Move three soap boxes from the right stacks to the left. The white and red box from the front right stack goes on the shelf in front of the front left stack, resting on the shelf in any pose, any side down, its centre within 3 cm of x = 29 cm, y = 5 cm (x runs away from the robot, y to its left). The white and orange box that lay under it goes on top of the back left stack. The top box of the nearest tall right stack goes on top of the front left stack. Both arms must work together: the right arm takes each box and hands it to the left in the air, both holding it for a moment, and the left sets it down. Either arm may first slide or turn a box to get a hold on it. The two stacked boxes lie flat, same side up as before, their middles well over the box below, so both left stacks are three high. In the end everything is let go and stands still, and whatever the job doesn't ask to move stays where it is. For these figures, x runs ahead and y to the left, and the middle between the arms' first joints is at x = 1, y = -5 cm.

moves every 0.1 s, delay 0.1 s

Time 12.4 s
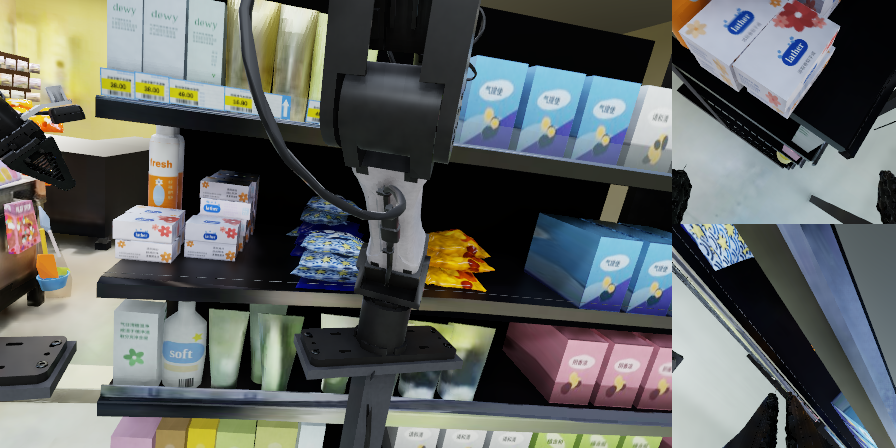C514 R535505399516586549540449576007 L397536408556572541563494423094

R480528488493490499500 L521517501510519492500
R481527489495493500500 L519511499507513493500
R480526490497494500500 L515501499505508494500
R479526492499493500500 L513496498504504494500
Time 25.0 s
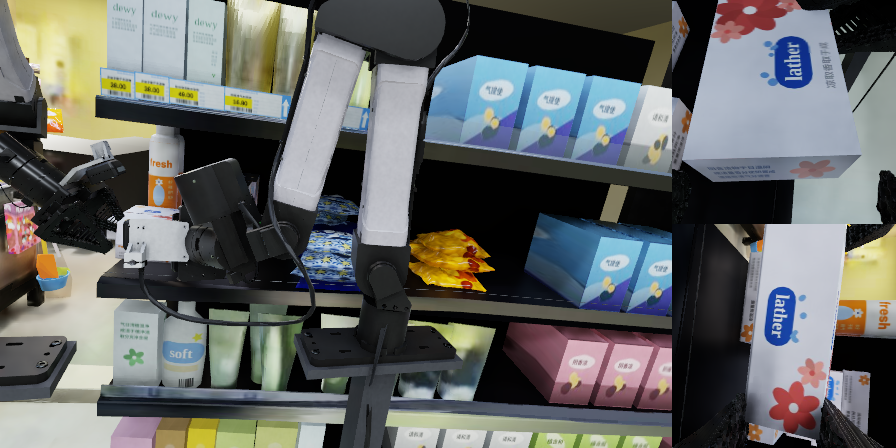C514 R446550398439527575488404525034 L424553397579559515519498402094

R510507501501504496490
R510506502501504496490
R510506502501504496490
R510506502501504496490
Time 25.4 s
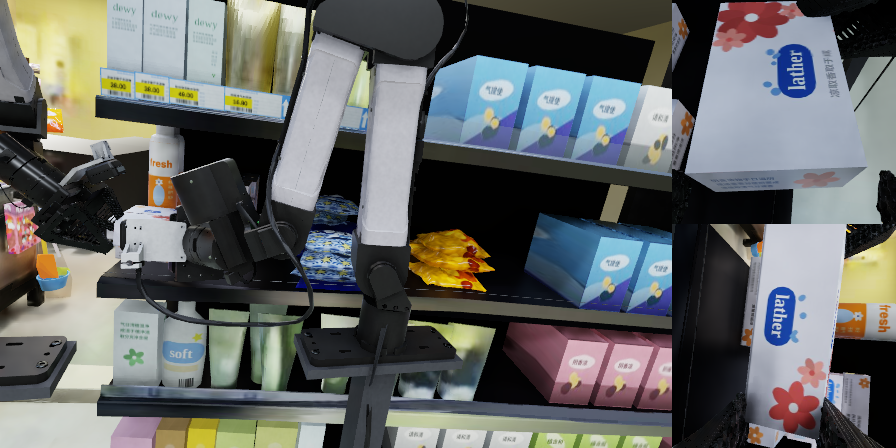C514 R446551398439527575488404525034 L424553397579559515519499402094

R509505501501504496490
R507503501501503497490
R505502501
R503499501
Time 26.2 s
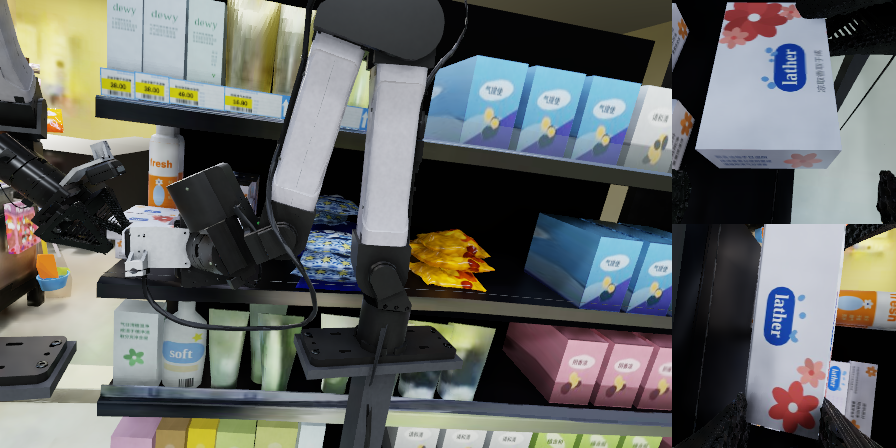C514 R449553398444529577485404525034 L424553397579559515519498402094

R499498499
R499498500
R499498500
R499498500
R499498500
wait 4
L506499502499500501494
L511499504499500502494
L513499506499499502493
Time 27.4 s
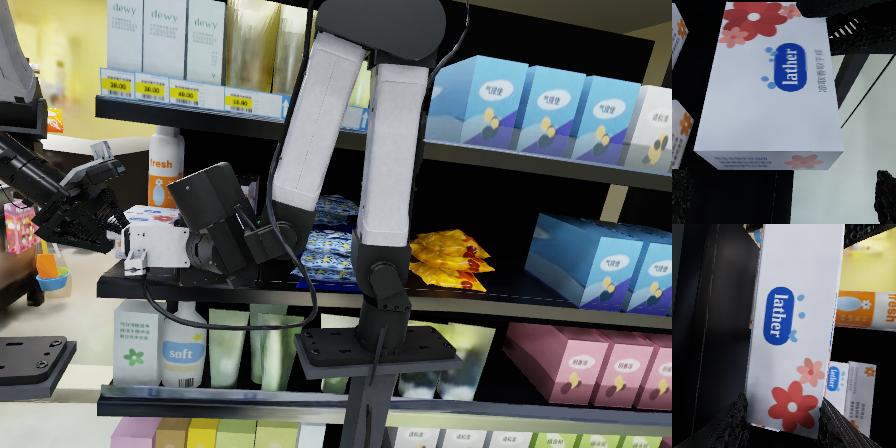C514 R449552398443529577485404525033 L425553397579559514519498402090

L508498507
L505495509502497502489
L505494510503497503490
L507493509503498503495
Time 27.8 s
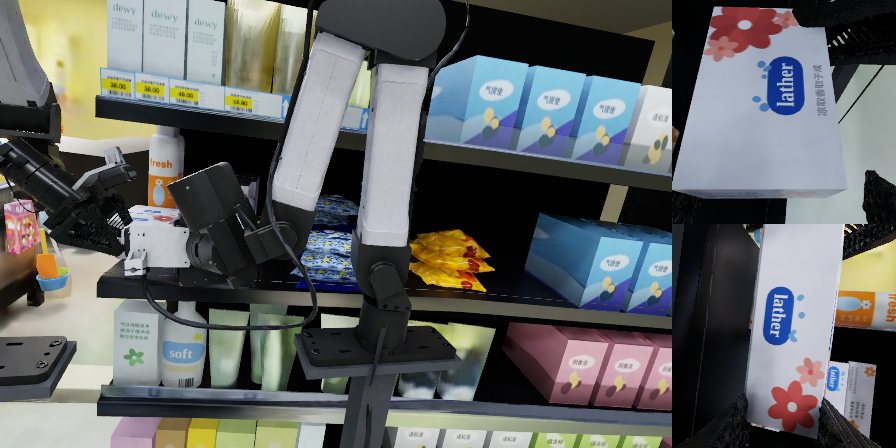C514 R449552398443529577485404525033 L428555397579560511518495402078

L508492509503498503500
L507493510503497502500
R500499500500499501504 L505494509503497502500
L502494508503497502494
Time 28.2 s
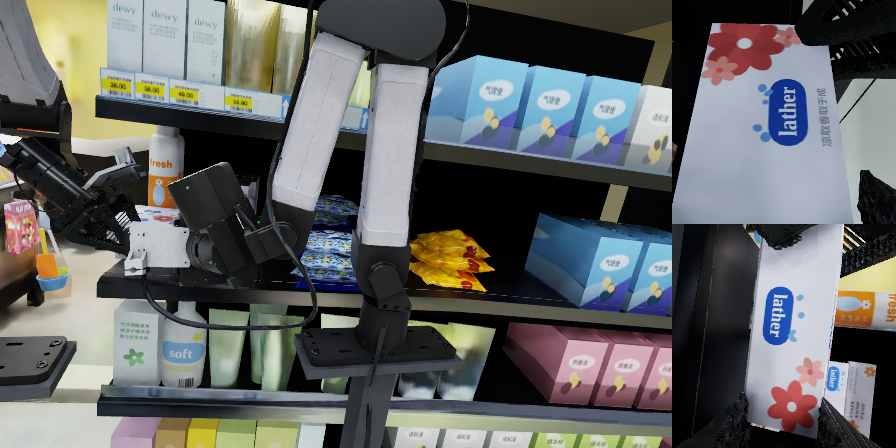C514 R448552398443529577485404525032 L431554398579561511518495402076

L500493508504498502494
L499493507504498502492
R501502499500499499490 L499493505503499501495
R501502499 L500493505503499501500
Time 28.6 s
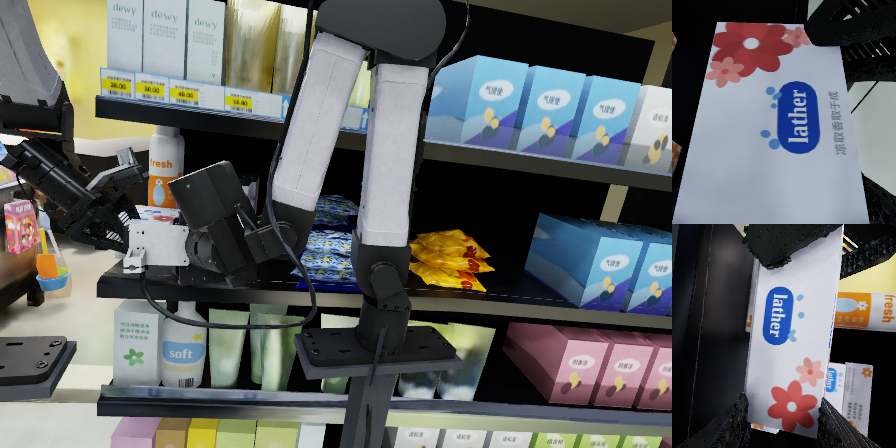C514 R448552398443528577487404525032 L431554399578561513519495402067

R501503499499499499504 L500493503
R502503500 L500495503
R502502500 L500497503
R501502500 L500500502500499500494
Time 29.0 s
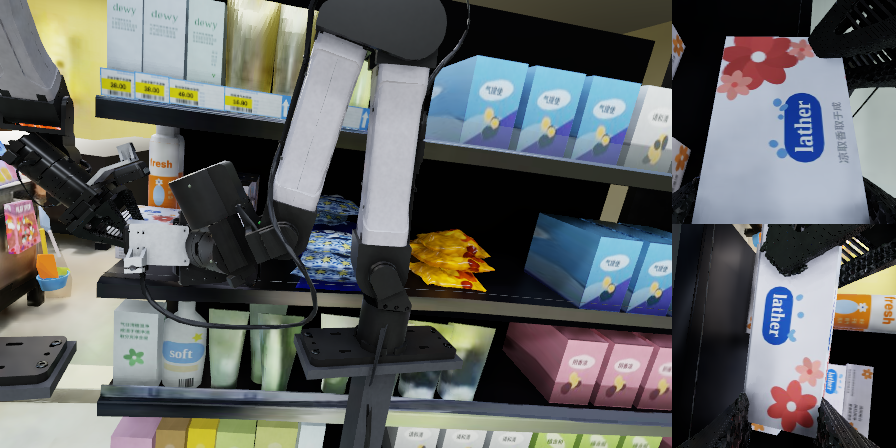C514 R448552398442528576486404525032 L431553400578561514520497402066

L500500502500500500494
R501502500 L499500502501500500490
R501502500 L499500502501500500493
R501502500 L499500502501500500494
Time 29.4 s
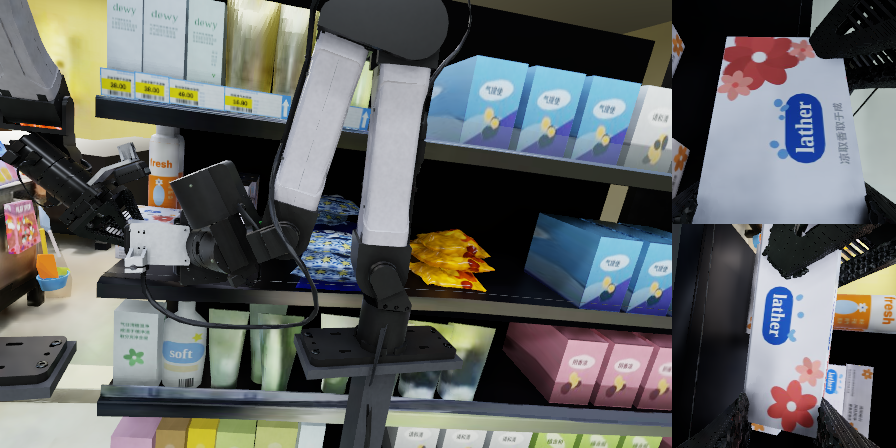C514 R448552398442528576487404525032 L432553400578561514520496402060

R501502500 L499500502501500500494
R501502500 L499500502501500500504
R501502500 L499500502
R501502500 L499500502
R501502500 L499500502
R501502500 L499500502
R501502500
R501502500
hold
R501502500
R501502500
R500502500
R500502500
hold
R500502500
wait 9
R500501500501500499528
R500501500501500499528
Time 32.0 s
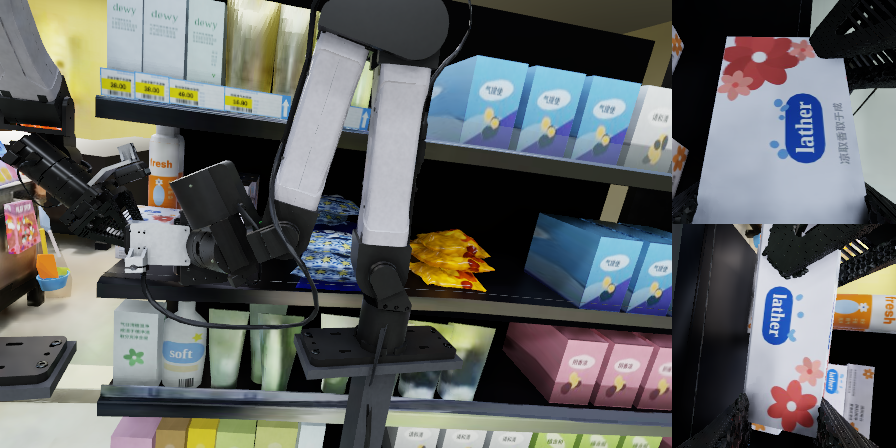C514 R448552398442529576486404525037 L432553400578561514520497402060

R500500500501500500517 L501499498
R499498500 L503501492496500499500
R499497500 L503502490495500499500
R498497500 L503502491495499499500
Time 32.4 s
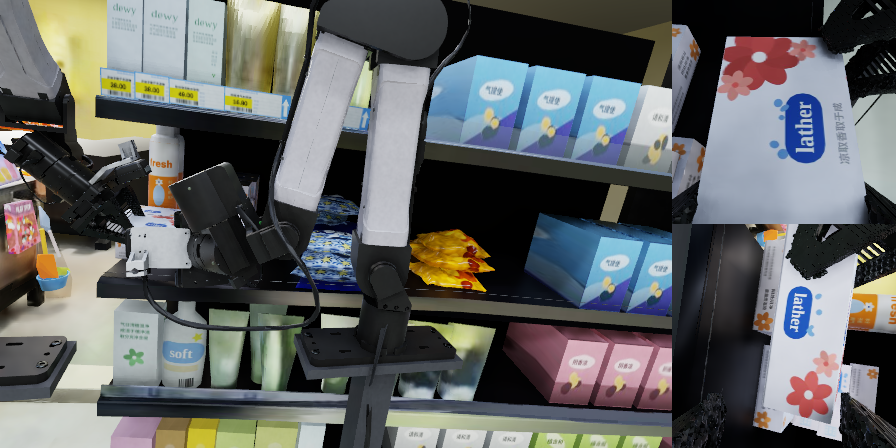C514 R449553398443530576484405525059 L431552402577562517520502402060

R507492489 L497500490495499499500
R516487478 L491499489495499499500
R517487479 L492499489496500499500
R523490486500504501500 L484510496497497498500
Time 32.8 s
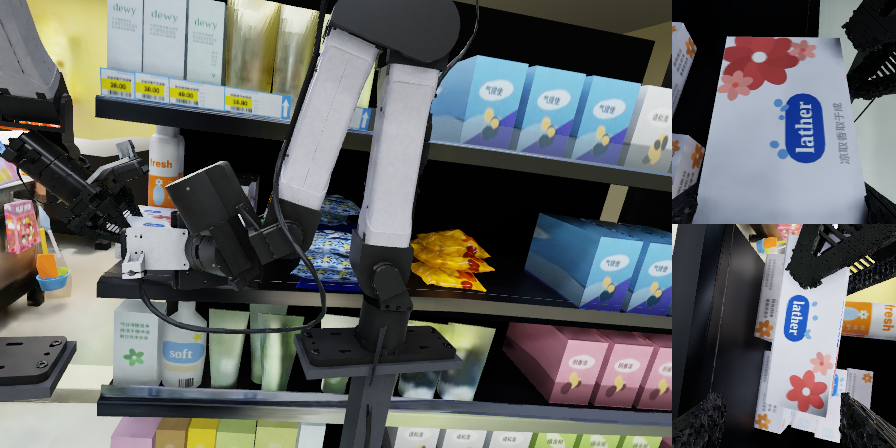C514 R448550392439529574486404525059 L430552401577561516520500402060

R527498493501506497500 L479522502499494497500
R524501497502506496500 L482521503499494497500
R518500506498509503500 L480523510502493497500
R514501517494513509500 L480524514504493496500
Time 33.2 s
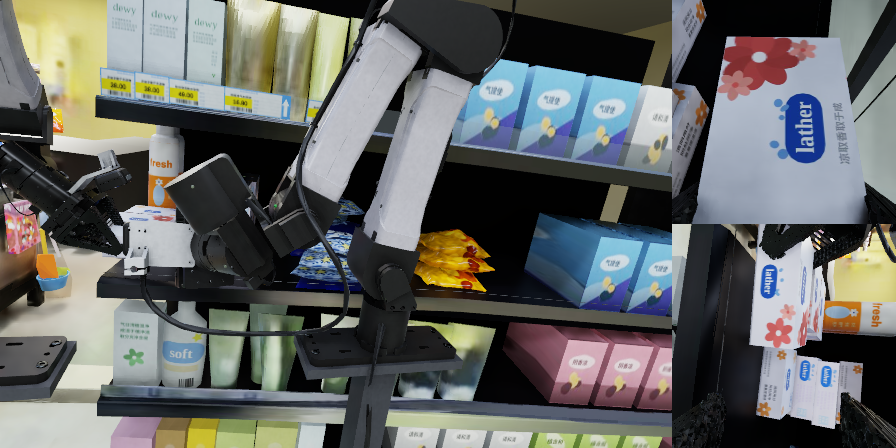C514 R452548388439529574487405527059 L424557401577561519526497404060

R510499516495511509500 L484520512503494496500
R509499519493512512500 L490517510503496498500
R507500520491513514500 L497512509504499499500
R506500522489515518500 L499508507503499499500
